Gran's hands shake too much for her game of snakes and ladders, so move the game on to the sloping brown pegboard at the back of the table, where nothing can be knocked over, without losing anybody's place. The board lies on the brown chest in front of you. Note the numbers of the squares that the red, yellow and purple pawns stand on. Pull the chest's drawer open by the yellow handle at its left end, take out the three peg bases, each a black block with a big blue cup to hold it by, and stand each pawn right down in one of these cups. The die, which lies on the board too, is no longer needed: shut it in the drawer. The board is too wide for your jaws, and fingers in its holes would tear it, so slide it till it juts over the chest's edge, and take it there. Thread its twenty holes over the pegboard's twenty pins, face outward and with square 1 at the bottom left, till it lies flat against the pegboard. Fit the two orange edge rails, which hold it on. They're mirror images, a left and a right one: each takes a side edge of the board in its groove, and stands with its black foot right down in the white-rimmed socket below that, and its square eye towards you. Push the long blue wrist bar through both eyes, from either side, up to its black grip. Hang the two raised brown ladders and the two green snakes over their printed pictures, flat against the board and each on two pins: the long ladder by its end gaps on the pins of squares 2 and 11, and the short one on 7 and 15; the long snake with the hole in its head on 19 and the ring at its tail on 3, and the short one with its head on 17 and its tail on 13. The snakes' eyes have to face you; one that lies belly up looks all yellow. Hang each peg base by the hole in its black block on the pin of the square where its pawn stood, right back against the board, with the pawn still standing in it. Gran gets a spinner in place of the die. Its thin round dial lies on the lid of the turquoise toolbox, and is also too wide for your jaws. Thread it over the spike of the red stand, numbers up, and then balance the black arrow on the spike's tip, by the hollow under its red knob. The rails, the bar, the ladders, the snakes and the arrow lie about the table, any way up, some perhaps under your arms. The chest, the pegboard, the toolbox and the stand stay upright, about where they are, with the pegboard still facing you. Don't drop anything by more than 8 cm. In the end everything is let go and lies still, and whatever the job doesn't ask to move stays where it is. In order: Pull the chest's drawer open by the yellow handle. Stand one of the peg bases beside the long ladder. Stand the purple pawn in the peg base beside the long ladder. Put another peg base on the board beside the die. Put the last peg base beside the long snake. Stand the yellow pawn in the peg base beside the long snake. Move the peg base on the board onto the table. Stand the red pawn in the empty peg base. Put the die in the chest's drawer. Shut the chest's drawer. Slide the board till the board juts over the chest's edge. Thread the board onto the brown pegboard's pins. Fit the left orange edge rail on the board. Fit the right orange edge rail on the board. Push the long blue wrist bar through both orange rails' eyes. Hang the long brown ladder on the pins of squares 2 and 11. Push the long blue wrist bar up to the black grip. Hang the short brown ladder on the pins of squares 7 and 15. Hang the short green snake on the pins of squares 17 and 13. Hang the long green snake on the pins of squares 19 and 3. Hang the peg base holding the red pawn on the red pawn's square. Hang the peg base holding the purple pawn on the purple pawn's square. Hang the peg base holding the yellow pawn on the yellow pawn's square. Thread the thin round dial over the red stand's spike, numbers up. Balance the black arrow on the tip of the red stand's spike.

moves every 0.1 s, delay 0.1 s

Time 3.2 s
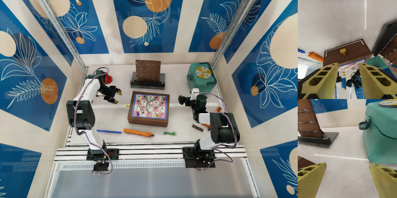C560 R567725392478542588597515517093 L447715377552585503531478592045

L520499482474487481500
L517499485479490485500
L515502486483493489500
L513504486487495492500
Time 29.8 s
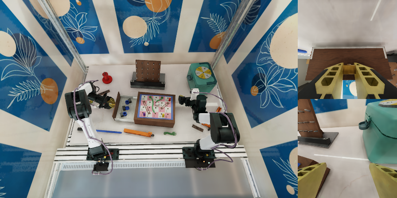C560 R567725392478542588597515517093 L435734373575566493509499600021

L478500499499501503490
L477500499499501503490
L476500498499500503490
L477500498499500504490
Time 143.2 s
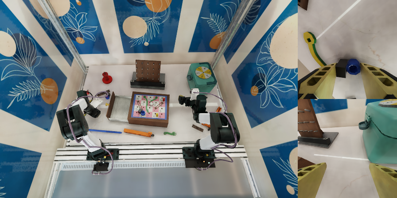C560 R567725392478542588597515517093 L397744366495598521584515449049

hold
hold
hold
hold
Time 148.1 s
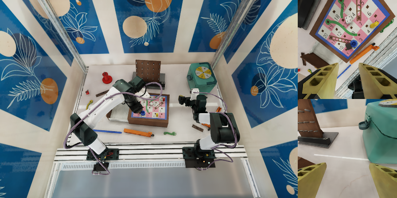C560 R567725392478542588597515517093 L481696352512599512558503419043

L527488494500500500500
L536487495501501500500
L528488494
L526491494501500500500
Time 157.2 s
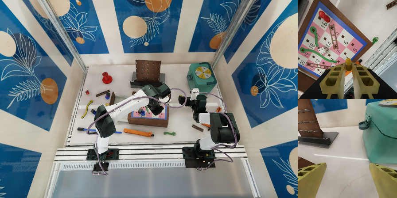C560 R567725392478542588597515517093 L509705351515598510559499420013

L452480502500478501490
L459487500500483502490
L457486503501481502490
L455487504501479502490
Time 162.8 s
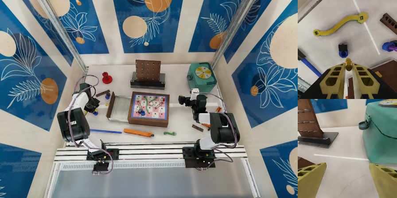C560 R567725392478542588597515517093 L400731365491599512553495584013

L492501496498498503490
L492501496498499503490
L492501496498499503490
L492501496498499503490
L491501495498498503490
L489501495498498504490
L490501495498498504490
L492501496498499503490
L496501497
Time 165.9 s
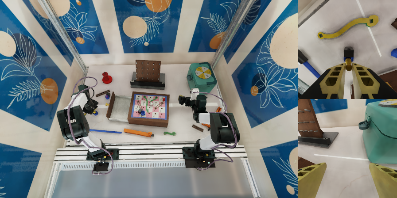C560 R567725392478542588597515517093 L396735364488599509550498586013

L501500503
L501500502
L502500502
L502500501
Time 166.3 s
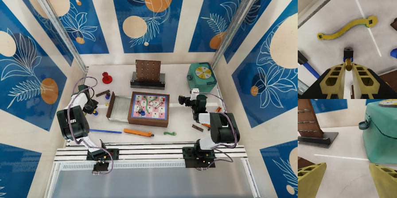C560 R567725392478542588597515517093 L396735364488599510551498586013

L502500501
L502500501
L502500502
L502500502
L502500502
L502500501
L502501501500501498490
L503502501
L503502502
L503502502499501498490
L503501502
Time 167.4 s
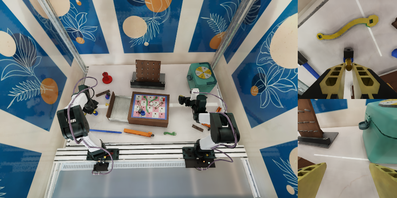C560 R567725392478542588597515517093 L396736364488599509551498586013

L503500503
L503498503
L503497503
L503497504
L503497504
L503497503
L503497504
L503497504
L503497504
L503497504
L503497504
L502497504
L502497504
L500496504
L500496504
L500496504
L501496504
L501496503
L500497502
L500497502
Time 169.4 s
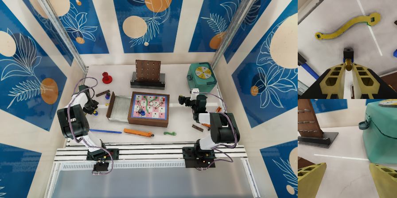C560 R567725392478542588597515517093 L396737364489599508552499586013

L500497502
L500497502
L500497502
L500497502
L500497502
L500497502
L500498501
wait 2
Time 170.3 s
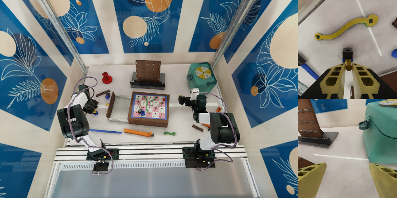C560 R567725392478542588597515517093 L396736365489599509552498586013

hold
L501499499
L501499498
L501499498
L501499498
L501499498
L501499498
L501499498
L501499498
L501499498
L501499498
L501499498
L501500498
L501500498
L501501498
L501501498
L501501497
L501501497
L501501497
L501502497
L501502497
L501502497
L501502497
L501502497
L501502497
L501502497
L501502497
L501502498
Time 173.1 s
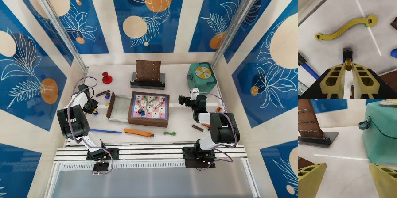C560 R567725392478542588597515517093 L396736365489599509552498586013

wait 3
L501501500499500499490
L501503499
L501504499
L500505499498500499490
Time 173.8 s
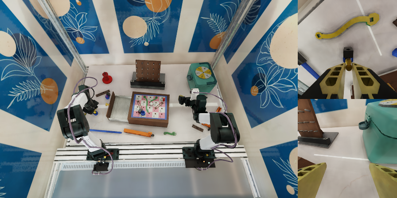C560 R567725392478542588597515517093 L396736364490599509552498586013

L500507499
L500508499497500499490
L500507499497500499490
L500507499497500499490
L500507499
L500507499
L500507499
L500506500
L500506500
L500506500
L500506500
L500506500
L500506500
L500504501
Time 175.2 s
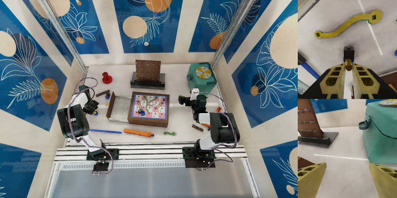C560 R567725392478542588597515517093 L396737363490599507552499586013

L499502501
L499499502
L499498502
L499498502
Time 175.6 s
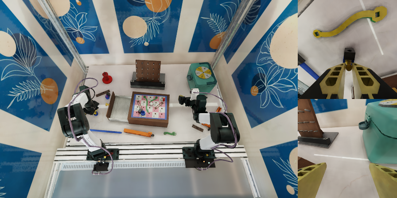C560 R567725392478542588597515517093 L397739363491599505552500586013

L499498502
L499498502
L499498502
L499498502
L499498502
L499498502
L499500502
L499502502
L499503502
L499505501
L499505501
L500504501
L500504502
L499504502
L499504501
L499504502
L499504502
L499504502
L499504502
L499504502
L500503501
L500503500
L500502499
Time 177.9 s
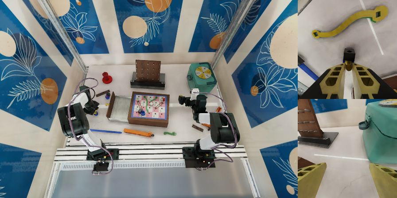C560 R567725392478542588597515517093 L396739363491599505552500586013

L500502499
L501502499
L501502499
L500502499
L500502499
L500502499
L501502499
R491489495498497498500 L501502499499500500514
R482478489497494497500 L501502498499500500512
R477469486496492495500 L500502499499500500510
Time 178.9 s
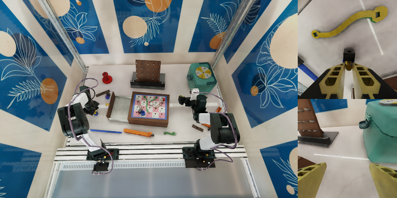C560 R566725391477543587597515518093 L396740363491599505552500586019

R471469484495490493489 L501494498
R469480480491489491489 L501487498
R469492476488488490494 L501481499
R470496474487489489491 L501474499
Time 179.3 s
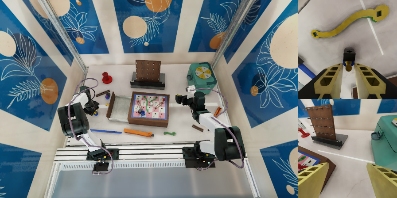C560 R555712387468544584595512530082 L397740363491600504552501586024

R470495473488489488491 L501468500
R471493474490489489495 L501466500
R472492474491489488490 L502472499
R472492474491489488491 L502478498
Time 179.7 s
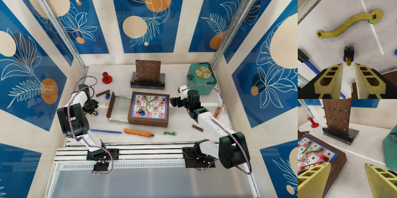C560 R544710380461553575591508541074 L396736363491600504552501586024

R473492476491489489500 L502484498
R473491475492489489491 L502485499
R474492475492489488491 L501485501
R474494475492490488495 L501485501
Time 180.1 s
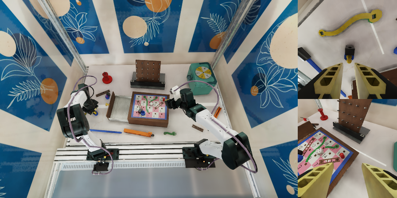C560 R533706374456561565585505553060 L397734363492600503552502586024

R474496476491489487491 L501484501
R474500476490489487491 L501484501
R475501477490490487500 L501485501
R475501475491489487500 L501485502
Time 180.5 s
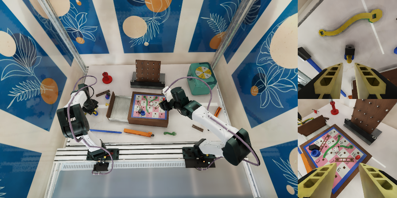C560 R520702366452569553575502566047 L397734363492600503552502586024

R474500475491489487500 L501485502
R475500476491489487500 L501485502
R474501476491489487500 L501484502
R473503476491489486500 L501485502
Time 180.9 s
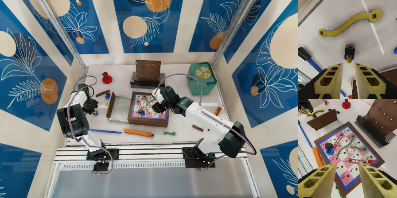C560 R508699359451576542566501575047 L397734363492600503552502586024

R475504476492489487500 L501486502
R479512481493491488500 L501489500
R485518485494493489500 L501489500
R487521489494494490500 L500489501
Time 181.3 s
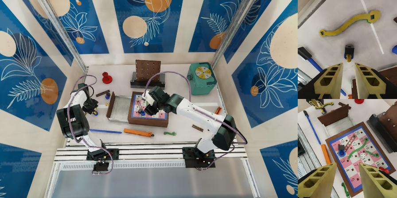C560 R497699353452582531557502582047 L397733363492600503552502586024

R489518491496495491500 L500489501
R492514494497496493500 L500489501
R496512496499497495500 L500489501
R498512499499498496500 L500489501
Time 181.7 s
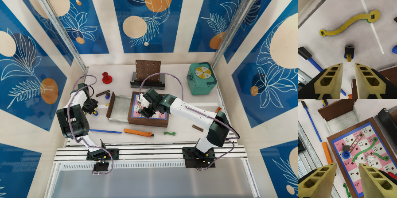C560 R493705351456586526553502585047 L397733363492600503552502586024

R498513499499498496500 L500491502
R497514500499498496500 L501495501
R497515501500499497500
R496515501
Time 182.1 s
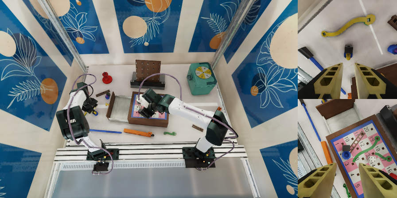C560 R492707352457587525553502585047 L397730363491599505552500585024

R497513500
R499513499500498497500
R500513498499499497500
R500512498499499496500
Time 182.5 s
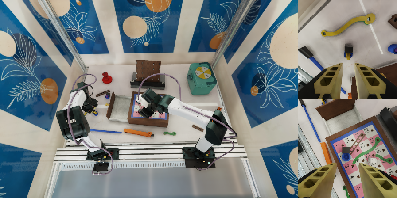C560 R491707352456586526553502585047 L397730363491599505552500585024

R500512498499499496500
R501512498499499496500
R501510498500499497500
R501510498500499497500
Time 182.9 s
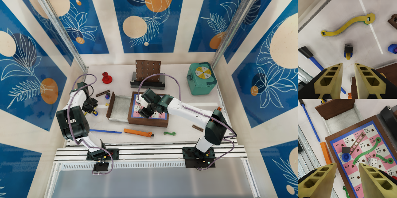C560 R491708352456586525553502585047 L397730363491599505552500585024

R501510498500499497500
R501510497499499497500
R502510497499499497500
R502510497499499496500
R502510497499499496500
R502510497500499497500
R502510497499499497500
R502510497499499497500
R501510497499499497500
R502512497499498496500
R502514496499498495500
R502514496499498495500
R502514496499498495500
R502511497499498496500
R502508498500499497500
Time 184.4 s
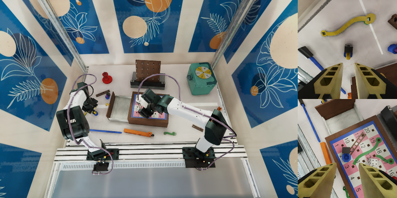C560 R491708352456586525553502585047 L397730363491599505552500585024

R502507498
R502506498
R502506498
R502506498
R502506498
R502506498
R502505499
R502504500
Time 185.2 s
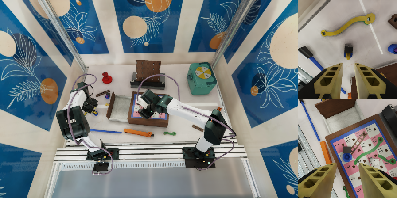C560 R491709352457587525552501585047 L397730363491599505552500585024

R502503501
R501503500
R501502500
hold
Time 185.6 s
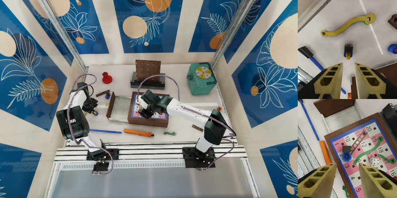C560 R491710352458587525552501585047 L397730363491599505552500585024

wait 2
R494505504501500501507
R488509508502500503507
R488508507502500503500
R489509506502500503500
R489508505502500503500
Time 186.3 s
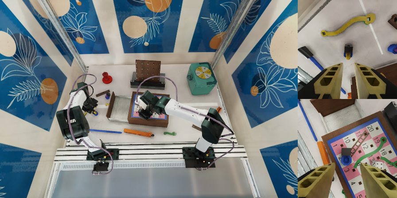C560 R490713353458587525552501585054 L397730363491599505552500585024

R490508504502501503500
R493509503501501502500
R495507501500501501500
R496506501
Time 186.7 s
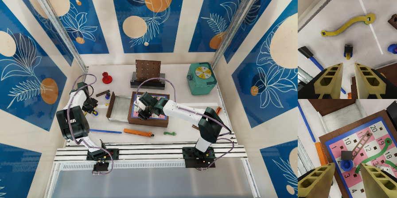C560 R488716353457587526552500586054 L397730363491599505552500585024

R496506500499501500500
R497507500
R498507500498501500500
R498504500
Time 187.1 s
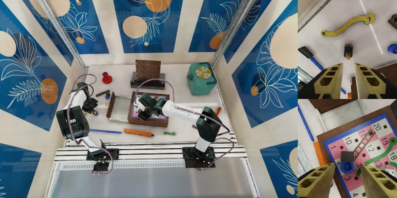C560 R488719353458587525552500586054 L397730363491599505552500585024

R498501500
R498500500
R498500500
R498500500
R498500500
R498499500
R498499500
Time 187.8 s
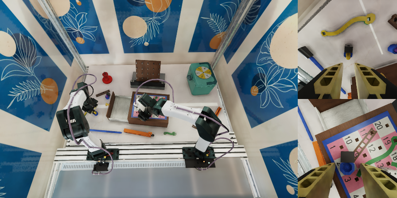C560 R488720353459588525552500586054 L397730363491599505552500585024

hold
hold
R499500500499501501460
R499500500499501501460
R499500500499501500466
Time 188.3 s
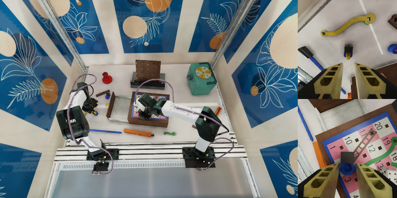C560 R488720353459588525552500586034 L397730363491599505552500585024

R499500500500501500472
R499500500500501500472
R499500500499501500472
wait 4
R499489500
R499479500
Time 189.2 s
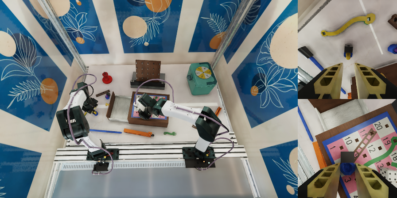C560 R487720353459588525552500585028 L397730363491599505552500585024

R500467501
R502458501
R519456510500505500490
R537458518499510499490
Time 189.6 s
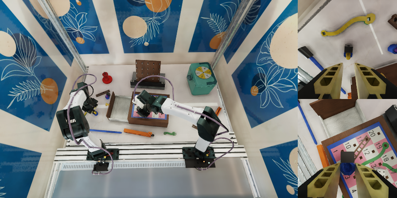C560 R486714354458587525552500585028 L397730363491599505552500585024

R548467523499512499490
R551468526500514500490
R547470524501512502490
R532475513502508502490
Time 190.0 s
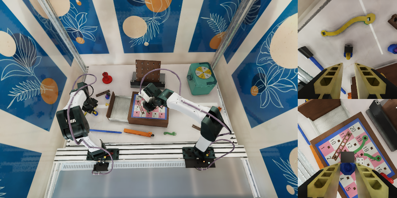C560 R496709362463589528561500579028 L397730363491599505552500585024

R532479513502507502490
R535482515501508501490
R542484518501509501490
R535485513501507501490
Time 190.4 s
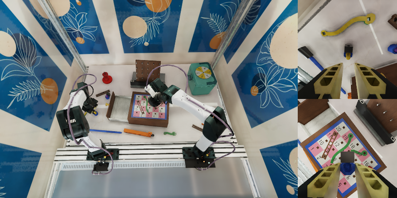C560 R506706370467588533571500571028 L397730363491599505552500585024

R534487510501506501490
R535490510501506501490
R540493514501507501490
R533491510501505501490
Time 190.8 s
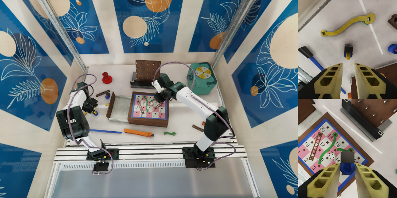C560 R516706377471588536578500562028 L397730363491599505552500585024

R530492510502504501490
R530493512502504502490
R535496516502506502490
R528493513503504502490
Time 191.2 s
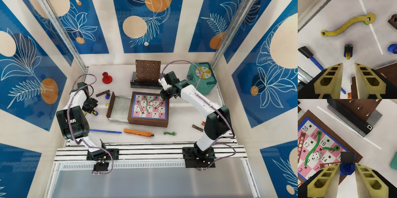C560 R527708382475589537584500554029 L397730363491599505552500585024

R525496515504504502490
R524501517504504502490
R530506521504505502490
R524504518503504502490
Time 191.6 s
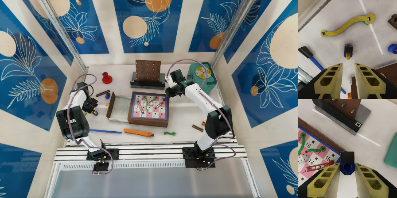C560 R536709387479589540589500546029 L397730363491599505552500585024

R522509518503503501490
R521514519502503501490
R527520521502505501490
R522514517502504501490
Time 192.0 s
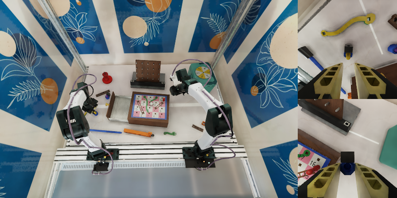C560 R544714393482589543592500539029 L397730363491599505552500585024

R521516517502503501490
R520516519503503501490
R524523521503504501490
R520518515503503501490
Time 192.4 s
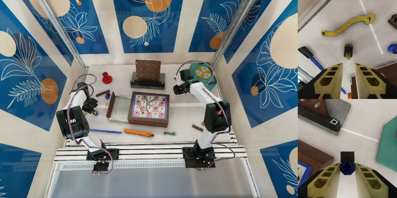C560 R551719397485589543594500533029 L397730363491599505552500585024

R517521514503502501490
R514522515504501501490
R516528517504502501490
R514532512503501501490
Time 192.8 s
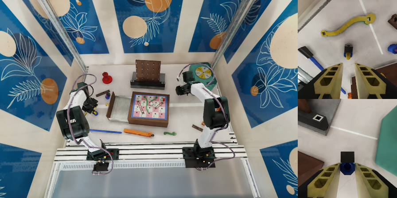C560 R558729401488589544597500526029 L397730363491599505552500585024

R508527509503499501490
R502519508504498501490
R500513508505498501490
R501510506505498501490
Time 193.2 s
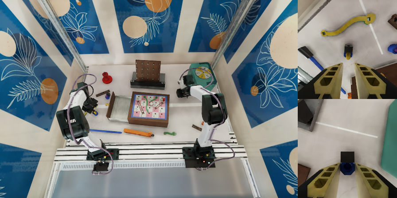C560 R560740403490590543597500524029 L397730363491599505552500585024

R501509504504498501490
R501505504503498501490
R501504504502498501490
R501505503502498501490
